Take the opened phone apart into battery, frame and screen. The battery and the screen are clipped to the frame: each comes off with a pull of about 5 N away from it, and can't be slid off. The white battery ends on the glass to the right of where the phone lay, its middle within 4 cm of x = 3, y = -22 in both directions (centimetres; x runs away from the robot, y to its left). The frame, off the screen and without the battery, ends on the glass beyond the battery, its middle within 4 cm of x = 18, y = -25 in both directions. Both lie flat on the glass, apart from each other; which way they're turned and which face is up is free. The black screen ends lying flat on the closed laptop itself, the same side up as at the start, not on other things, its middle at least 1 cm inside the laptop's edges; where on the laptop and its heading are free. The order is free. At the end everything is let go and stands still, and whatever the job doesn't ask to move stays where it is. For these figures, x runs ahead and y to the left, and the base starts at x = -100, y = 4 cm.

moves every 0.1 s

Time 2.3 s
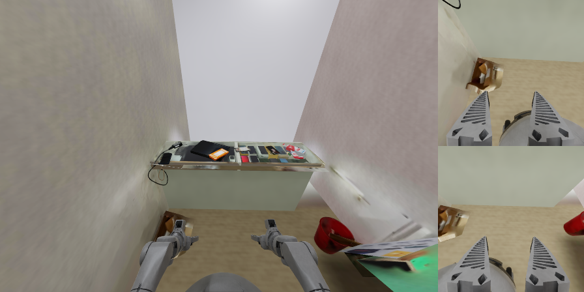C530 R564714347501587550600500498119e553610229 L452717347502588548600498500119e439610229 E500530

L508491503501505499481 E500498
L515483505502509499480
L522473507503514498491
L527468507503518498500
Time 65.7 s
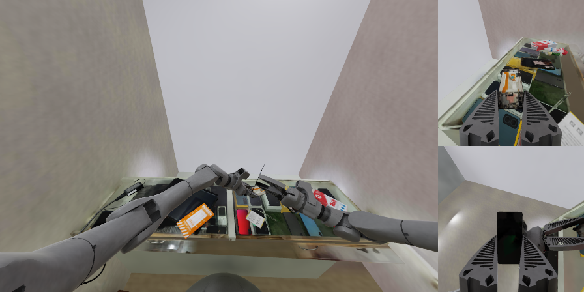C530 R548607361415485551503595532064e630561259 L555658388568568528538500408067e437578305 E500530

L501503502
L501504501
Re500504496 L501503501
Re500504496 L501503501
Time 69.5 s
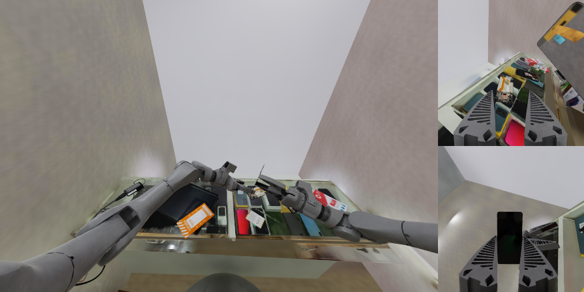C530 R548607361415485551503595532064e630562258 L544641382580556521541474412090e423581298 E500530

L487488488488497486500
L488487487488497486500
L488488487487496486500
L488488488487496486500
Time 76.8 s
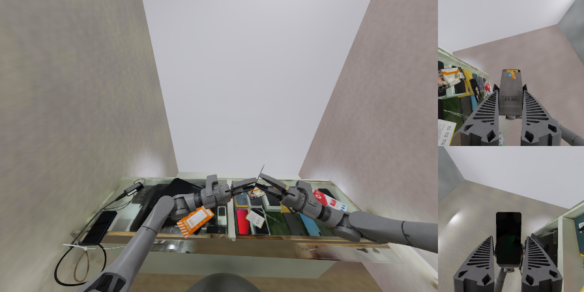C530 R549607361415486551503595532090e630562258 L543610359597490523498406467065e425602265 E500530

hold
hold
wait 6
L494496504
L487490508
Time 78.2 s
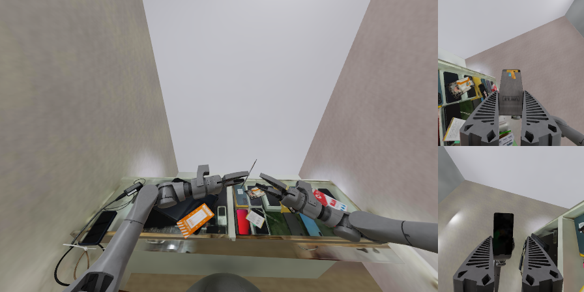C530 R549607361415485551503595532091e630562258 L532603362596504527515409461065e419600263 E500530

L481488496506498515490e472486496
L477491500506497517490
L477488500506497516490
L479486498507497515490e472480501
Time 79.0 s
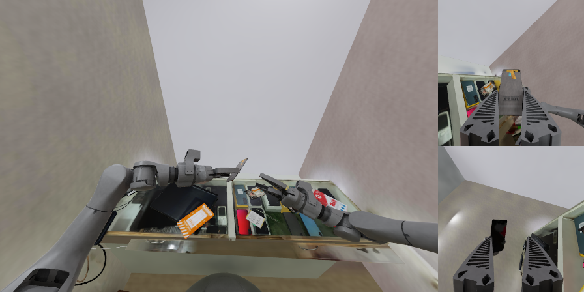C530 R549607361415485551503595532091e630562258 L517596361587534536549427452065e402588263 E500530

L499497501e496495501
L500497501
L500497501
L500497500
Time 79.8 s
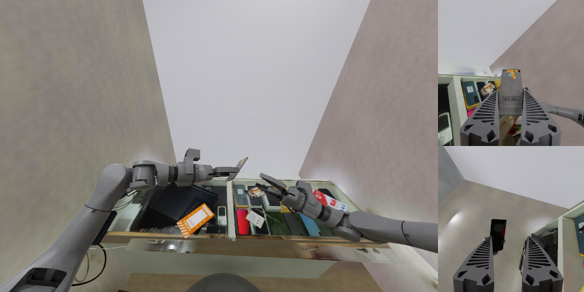C530 R549607361415485551503595532091e630562258 L517595361587534537549427452065e401587263 E500530

L499501501e500500500
L497503503501499501490e500500499
L494507507502498502490e500501497
L491511510503497502490e501503495
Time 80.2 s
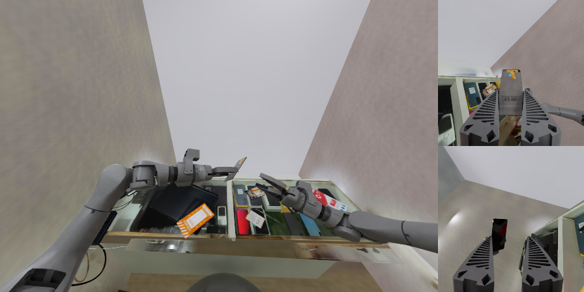C530 R549607361415485551503595532091e630562258 L515596364585534539551429451065e401587262 E500530

L488514512503496503490e502504493
L486516513504496504490e502505492
L483518515505496505490e502505490
L480520515506495506490e502505488
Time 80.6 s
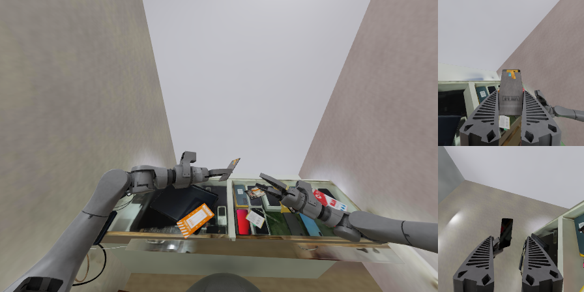C530 R549607361415485551503595532091e630562258 L509603370580537547558436450065e401589259 E500530

L476523515506495507490e502506486
L474525513506495507490e503506485
L471526513506495508490e503506484
L468527511505496509490e503506484
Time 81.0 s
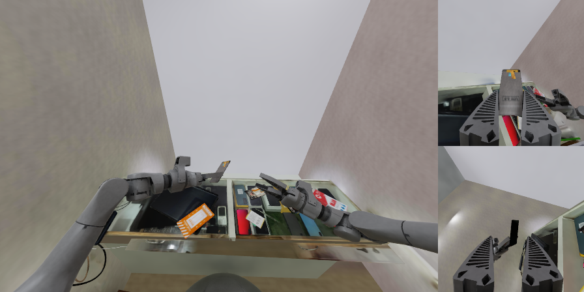C530 R549607361415485551503595532091e630562258 L497612377572541556569448449065e402591253 E500530

L466528509505496510490e503506484
L464530506505496511490e503505482
L462531503504496512490e503505481
L460530501503497512490e504504482
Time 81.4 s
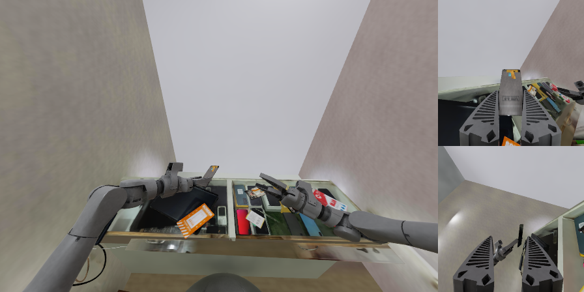C530 R549607361415485551503595532091e630562258 L480624380561548563579464450065e403593247 E500530

L460530498503498512490e504504482
L460530495502498512490e503503481
L461528492501498512490e503503482
L461527490500498513490e503502483
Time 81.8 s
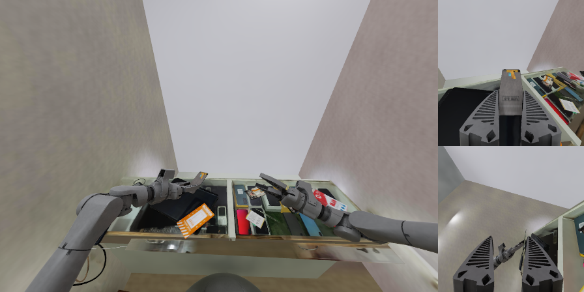C530 R549607361415485551503595532091e630562258 L463635379550556566586481452065e404594241 E500530

L462525489500498512490e503502483
L464523487499499511490e503501484
L467521486499499510490e503501486
L470518487498499509490e503501487
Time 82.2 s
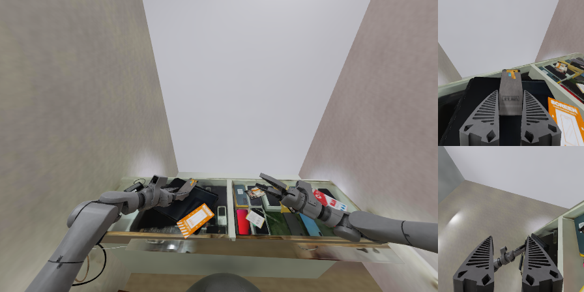C530 R549607361415485551503595532091e630562258 L449643375539563567588495453065e405594235 E500530

L475516488498499508490e502501490
L479513490498499506490e502500491
L484510491499499504490e501500493
L490506494e501500495
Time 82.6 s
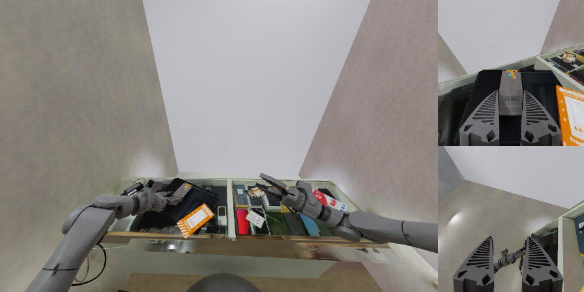C530 R549607361415485551503595532091e630562258 L441648372534567566589500454065e406594232 E500530

L496504497e501500498
L498502499
L498501499
L498501499
L498501499
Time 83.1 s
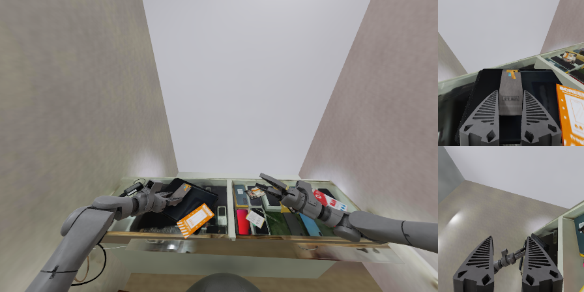C530 R549607361415485551503595532091e630562258 L441648371533567566589501454065e406594232 E500530

L498501499
hold
hold
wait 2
L500501500499500501490
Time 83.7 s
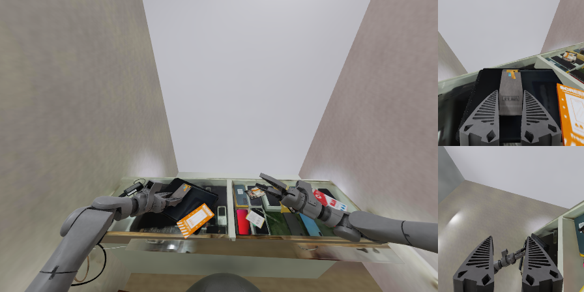C530 R549607361415485551503595532091e630562258 L440648371533567566589501455065e406594231 E500530

L501502500
L501502501
L499502502
L499503502
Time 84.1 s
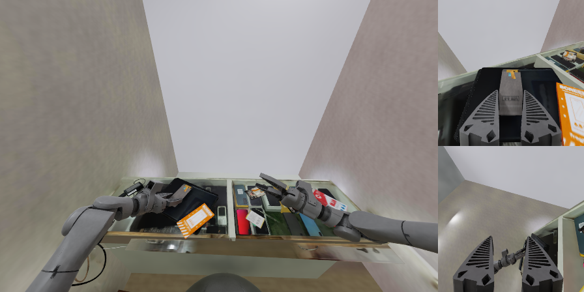C530 R549607361415485551503595532091e630562258 L441649371533568565589501454065e406594232 E500530

L499503502
L499503502
L499503502
L500503502
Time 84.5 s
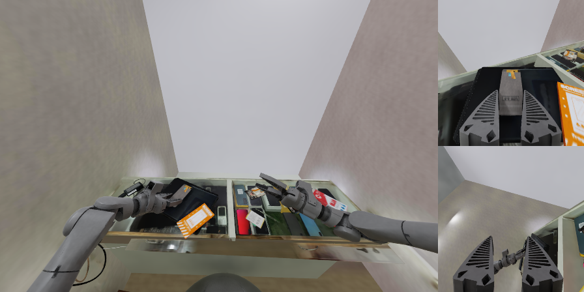C530 R549607361415485551503595532091e630562258 L441650371533568565589501454065e406594232 E500530

L500503501
L499503501
L499504501
L499504501
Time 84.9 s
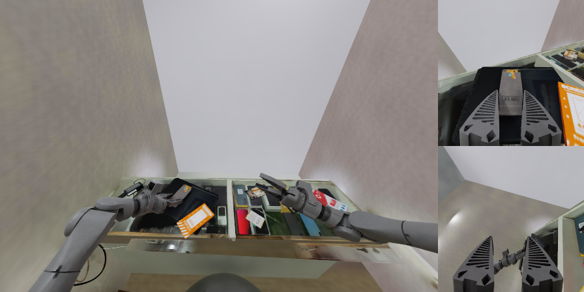C530 R549607361415485551503595532091e630562258 L441651371533568566589501454065e406595232 E500530

L499504501
L499504501
L500504501
L500504501
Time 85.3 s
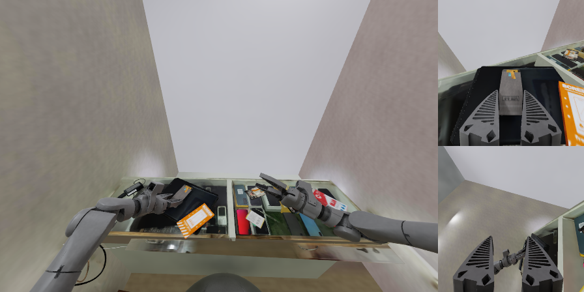C530 R549607361415485551503595532091e630562258 L441652371533568566589501454065e407595232 E500530

L499504501
L499504501
L499504501
L499504500
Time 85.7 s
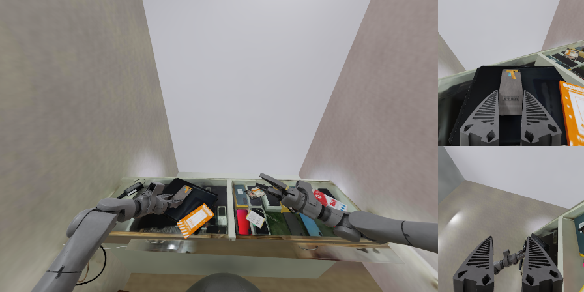C530 R549607361415485551503595532091e630562258 L441652372533568566589501454065e407595232 E500530

L499504500
L499505500
L499505500
L499505500
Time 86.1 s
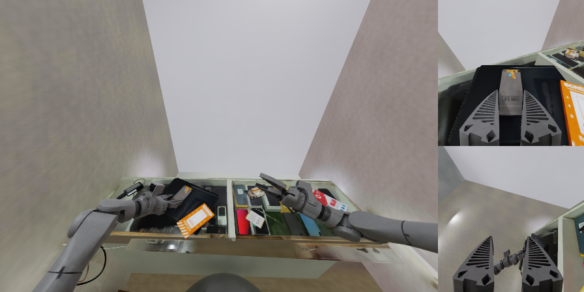C530 R549607361415485551503595532091e630562258 L441653372533568566589501454065e407595232 E500530

L499505500
L499505500
L500504500
L500505500
